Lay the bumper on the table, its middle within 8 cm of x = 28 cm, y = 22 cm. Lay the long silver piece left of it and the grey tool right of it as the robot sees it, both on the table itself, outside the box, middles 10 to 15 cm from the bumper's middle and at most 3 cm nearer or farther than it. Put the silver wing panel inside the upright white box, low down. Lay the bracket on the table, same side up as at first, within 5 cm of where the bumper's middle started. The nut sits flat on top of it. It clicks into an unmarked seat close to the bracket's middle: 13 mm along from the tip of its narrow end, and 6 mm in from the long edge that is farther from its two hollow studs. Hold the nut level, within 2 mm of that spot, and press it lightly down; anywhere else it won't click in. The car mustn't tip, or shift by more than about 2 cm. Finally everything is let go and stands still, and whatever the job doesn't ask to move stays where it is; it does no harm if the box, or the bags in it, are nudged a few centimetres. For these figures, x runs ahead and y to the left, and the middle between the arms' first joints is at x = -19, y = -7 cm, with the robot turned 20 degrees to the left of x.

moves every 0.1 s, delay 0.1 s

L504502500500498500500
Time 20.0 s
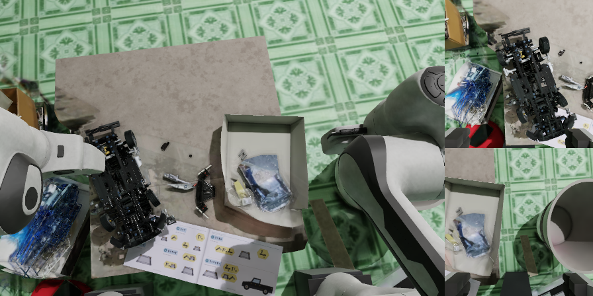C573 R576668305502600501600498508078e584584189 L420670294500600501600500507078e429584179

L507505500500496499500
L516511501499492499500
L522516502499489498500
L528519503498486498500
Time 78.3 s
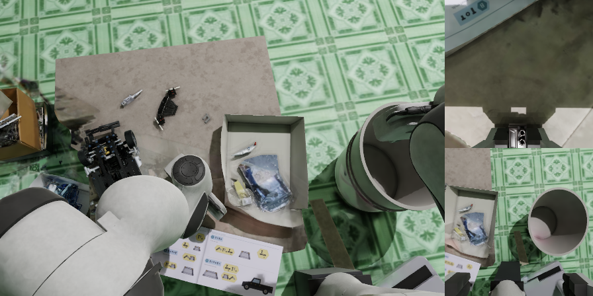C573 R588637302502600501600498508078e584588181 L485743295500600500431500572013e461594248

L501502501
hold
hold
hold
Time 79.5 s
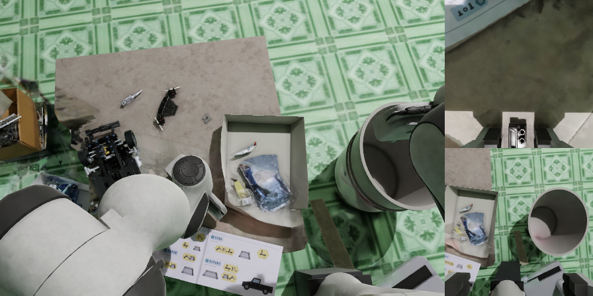C573 R588637302502600501600498508078e584588181 L485743295500600500431500572027e461594249

L498481502499505501500
L496480507499509501500
L495483511500512501500
L494489516500516500500
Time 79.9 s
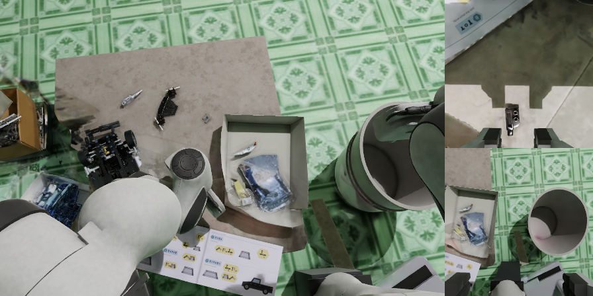C573 R588637302502600501600498508078e584588181 L485736298500600500439500579027e457591245

L494493518499518500500
L494494519499518500500
L495495519500519500500
L496496518500519500500
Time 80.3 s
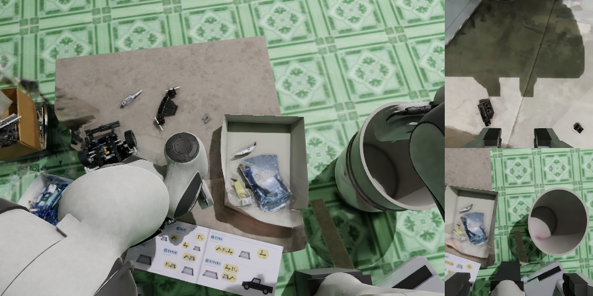C573 R588637302502600501600498508078e584588181 L483733305500600500462500593027e454590246

L495497518500518501500
L494499519499518501500
L495500518499519500500
L497501511500511500500
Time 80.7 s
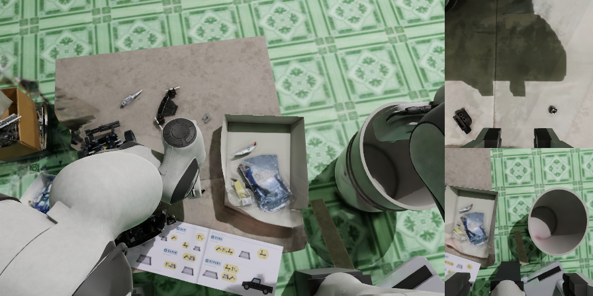C573 R588637302502600501600498508078e584588181 L481732313500600500490500600027e452591250

L497500509500508500500
L499500509500511501500
L496500513500511500500
L496501508499506500500
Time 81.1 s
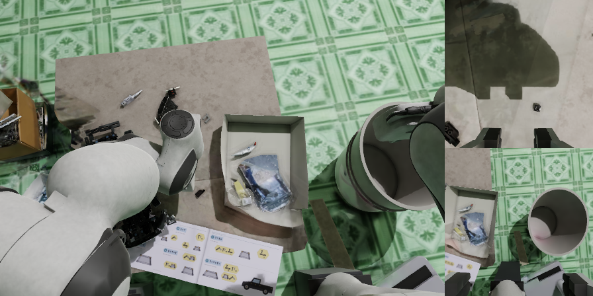C573 R588637302502600501600498508078e584588181 L480732318500600501507499600027e451592252

L499500504499505500500
L500500504500507501500
L498500507500507501500
L496500507500506501500
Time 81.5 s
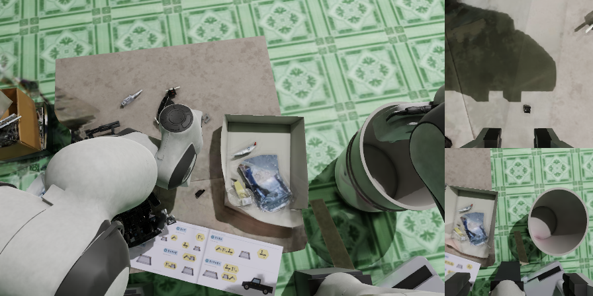C573 R588637302502600501600498508078e584588181 L479732320500600500516500599027e450593254

L497499506500506500500
L499500504500505500500
L499501502
hold
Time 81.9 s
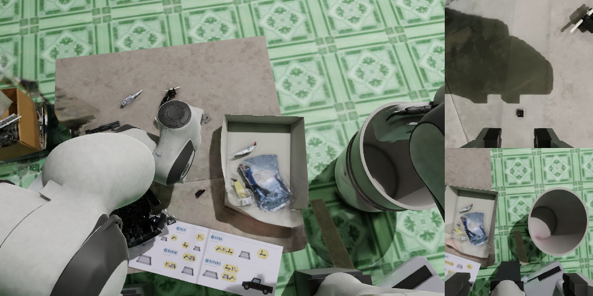C573 R588637302502600501600498508078e584588181 L478732323500600501523499597027e449594255

hold
hold
hold
L500505501
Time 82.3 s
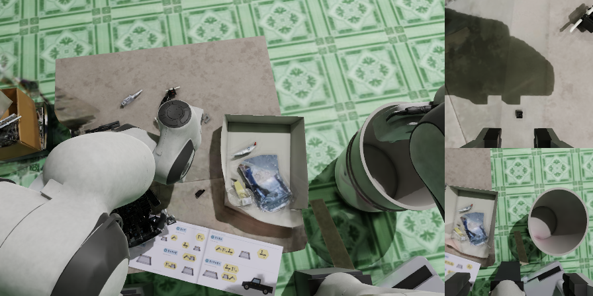C573 R588637302502600501600498508078e584588181 L478733323500600500524500597027e450594256

L500511501
L500517502
L501516502
L501512501
L501509501
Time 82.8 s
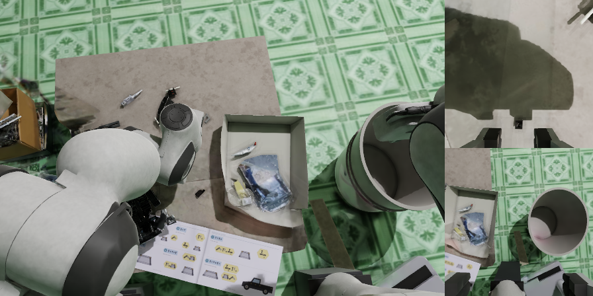C573 R588637302502600501600498508078e584588181 L478738323500600500524500597027e451597259

L500508501
L500506501
L501506500
L501507500
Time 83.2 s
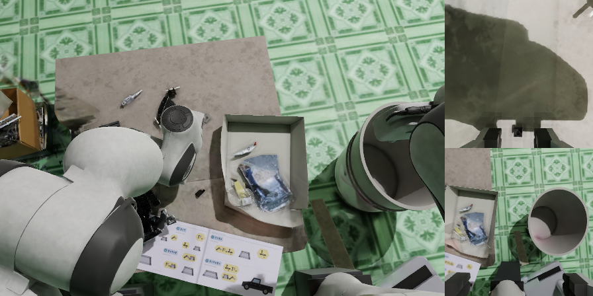C573 R588637302502600501600498508078e584588181 L478741323500600500524500597027e452599261

L501507501
L500505501
L500502500
hold
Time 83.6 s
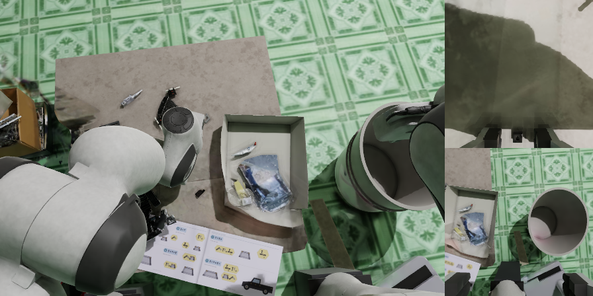C573 R588637302502600501600498508078e584588181 L478743323500600500524500597027e453600262

hold
hold
hold
L500501500500500500495
L500501500500500500495
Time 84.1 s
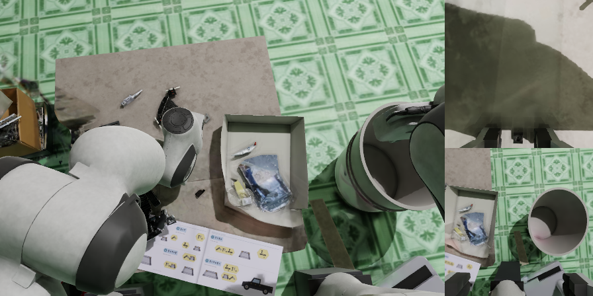C573 R588637302502600501600498508078e584588181 L478743323500600500524500597026e453601263

L500500500500500500493
L500500501500500500493
L500500500500500500495
L500500500500500500495
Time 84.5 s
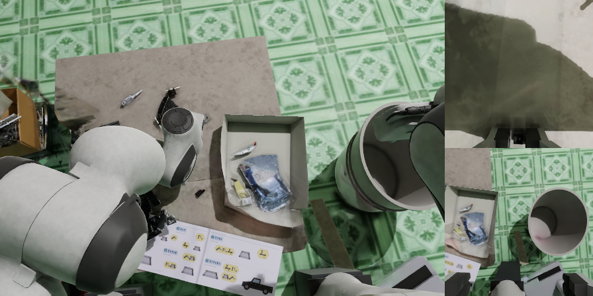C573 R588637302502600501600498508078e584588181 L478744323500600500524500597011e453601263

L500500500500500500495
L500500500500500500495
L500500500500500500495
L500500500500500500495
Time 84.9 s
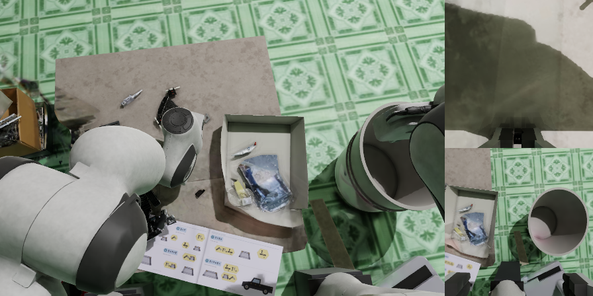C573 R588637302502600501600498508078e584588181 L478744323500600500524500597006e453601263

L500500500500500500495
L500500500500500500506
hold
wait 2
L500496500
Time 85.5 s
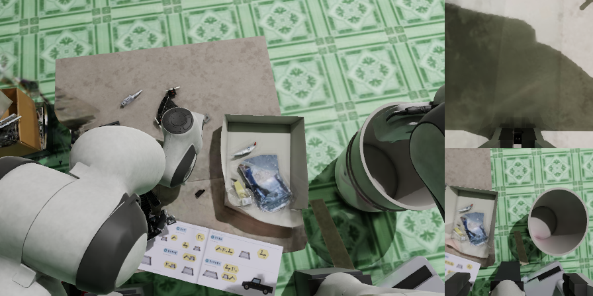C573 R588637302502600501600498508078e584588181 L478743323500600500524500597006e453600262

L500491500
L501485496499497500500
L502482492499495500500
L504484486500491500500
L505486481500487501500
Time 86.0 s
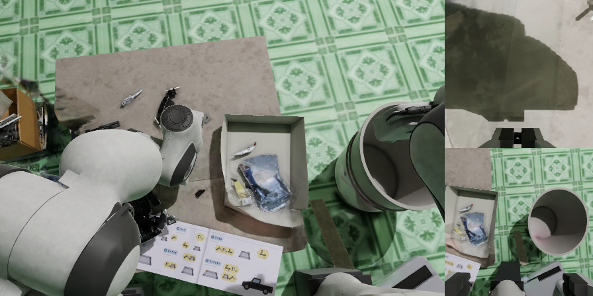C573 R588637302502600501600498508078e584588181 L479738322501600500518500598006e452597258

L505492476500485501500
L507494476500483500500
L506498476500482500500
L506499476501482500500
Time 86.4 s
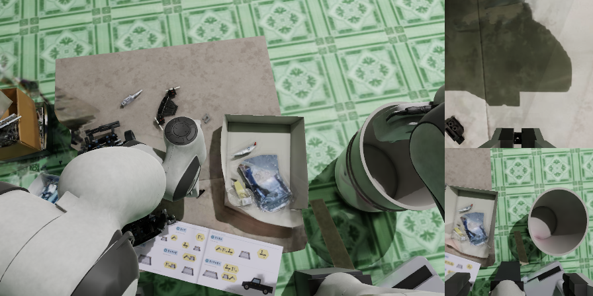C573 R588637302502600501600498508078e584588181 L482735311500600499490501600006e454593251

L507501475501482500500
L506502476500484500500
L503501486500491500500
L503501491501492500500
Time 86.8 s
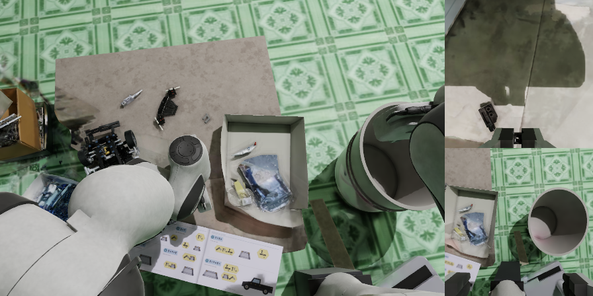C573 R588637302502600501600498508078e584588181 L485736302500600500470500595006e456591247

L502503489500490500500
L504504486500491501500
L503503491500494500500
L502503495501496500500
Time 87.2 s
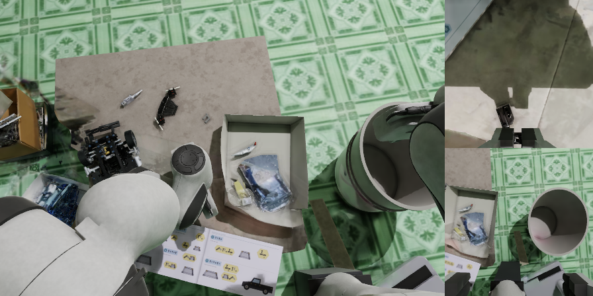C573 R588637302502600501600498508078e584588181 L486737298500600500459500591006e457591246

L500504496500496500500
L502505494500496500500
L503504494500496500500
L501504496
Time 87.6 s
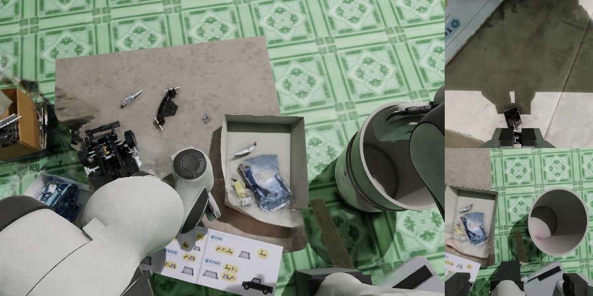C573 R588637302502600501600498508078e584588181 L486738296500600500453500588006e459592246

L500505498
L500503500
hold
hold
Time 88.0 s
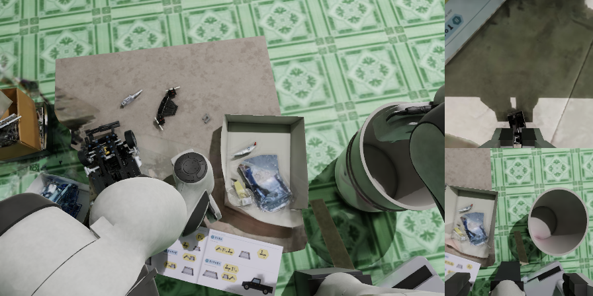C573 R588637302502600501600498508078e584588181 L486740296500600500452500588006e460593246

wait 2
L500501499
L500502499
L500505500
L500506500
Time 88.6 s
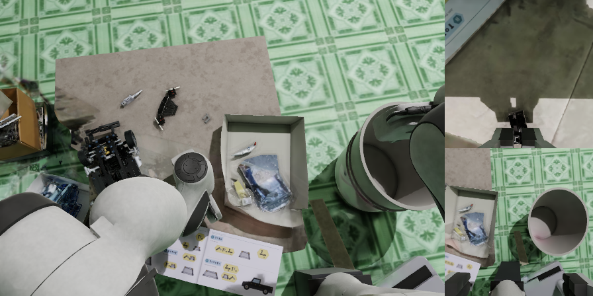C573 R588637302502600501600498508078e584588181 L486740295500600500452500588006e460593247

L500506501
L500504500
hold
hold
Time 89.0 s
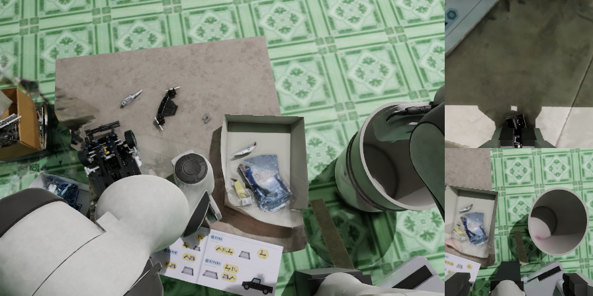C573 R588637302502600501600498508078e584588181 L486742295500600500452500588006e461594248

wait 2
L500497500
L500493500
L500493500
L500496499
hold
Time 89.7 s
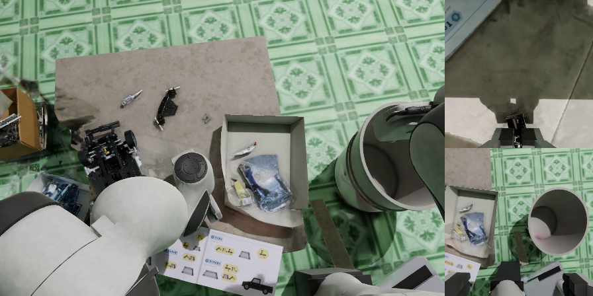C573 R588637302502600501600498508078e584588181 L487740296500600500452500588006e460593247

hold
hold
hold
L499502500
L499503500
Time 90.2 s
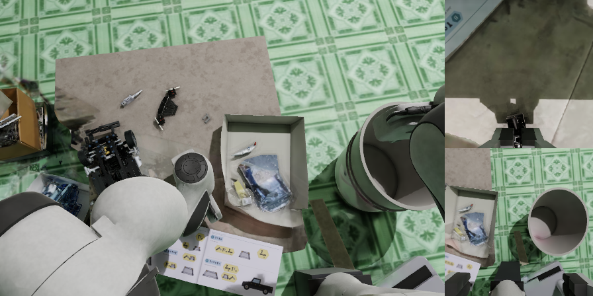C573 R588637302502600501600498508078e584588181 L487740295500600500452500588006e460593247

L500504500
L501504501
L501503500
hold
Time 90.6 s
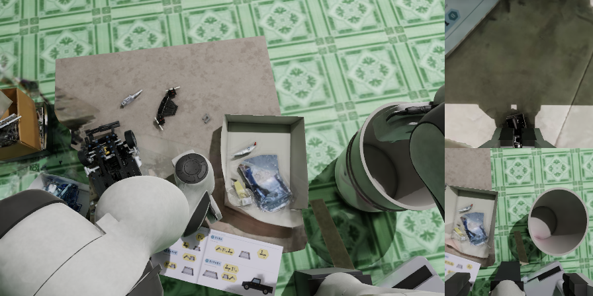C573 R588637302502600501600498508078e584588181 L486742295500600500452500588006e461594248

hold
hold
L500500500500499500514
L500500500500499500514
L500494500500500500510
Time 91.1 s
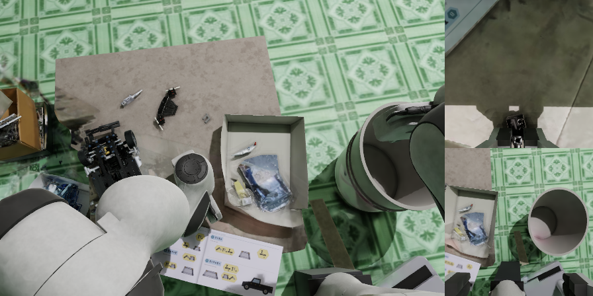C573 R588637302502600501600498508078e584588181 L486742295500600500452500588015e461594248

L500489500
L497475502
L494465504
L487457511
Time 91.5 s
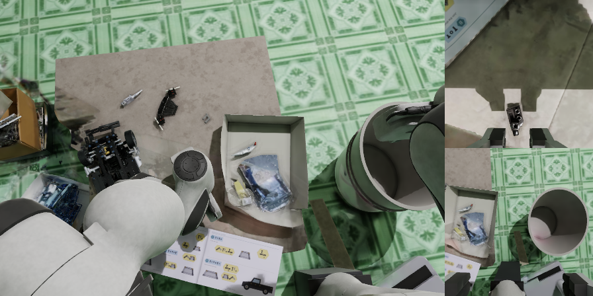C573 R588637302502600501600498508078e584588181 L486733297500600500452500588020e455589242

L482457516
L477458522
L477459523
L476460525
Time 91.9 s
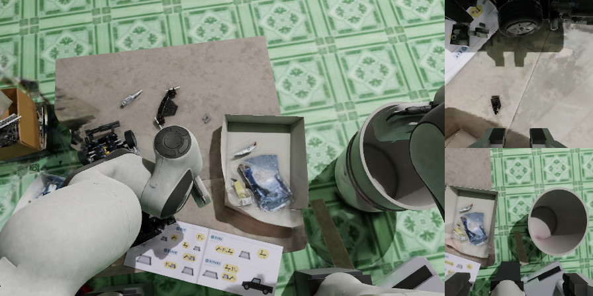C573 R588637302502600501600498508078e584588181 L479717305501600500452500588020e444582234

L474461526
L475464525
L476467524
L484478517
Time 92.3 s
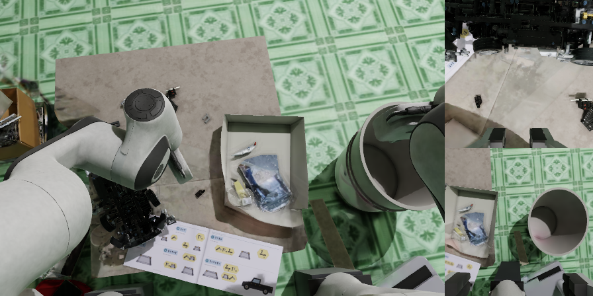C573 R588637302502600501600498508078e584588181 L469701316500600500452500588020e433579229

L490486511
L497496503
L497499500
L498500499
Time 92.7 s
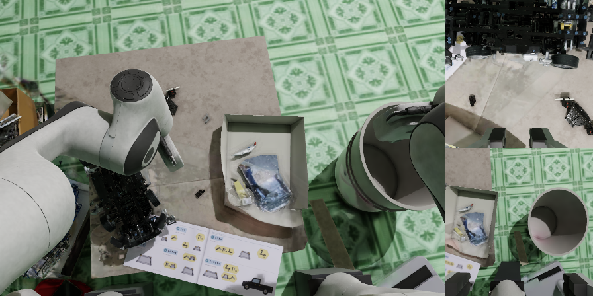C573 R588637302502600501600498508078e584588181 L465696320500600500452500588020e431579228

hold
hold
hold
hold
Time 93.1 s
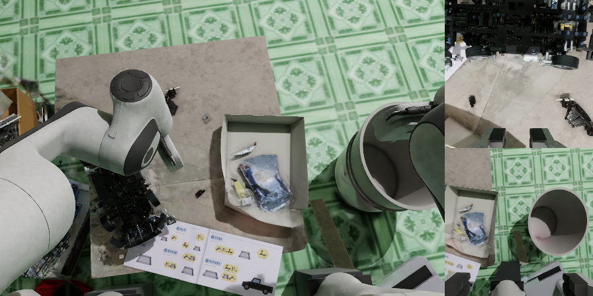C573 R588637302502600501600498508078e584588181 L465696320500600500452500588020e431579228

hold
hold
hold
hold
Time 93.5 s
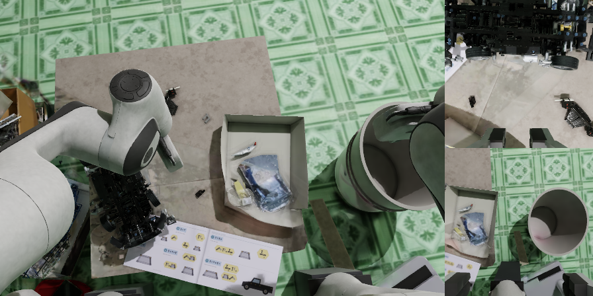C573 R588637302502600501600498508078e584588181 L465696320500600500452500588020e431579228

hold
hold
hold
hold
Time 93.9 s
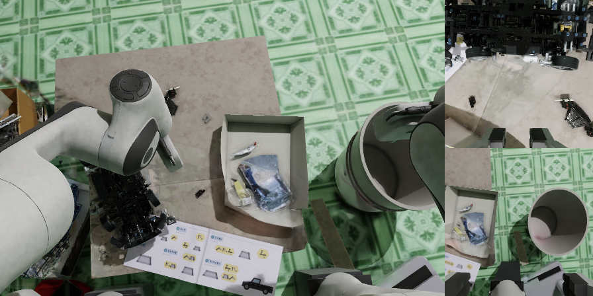C573 R588637302502600501600498508078e584588181 L465696320500600500452500588020e431579228

done
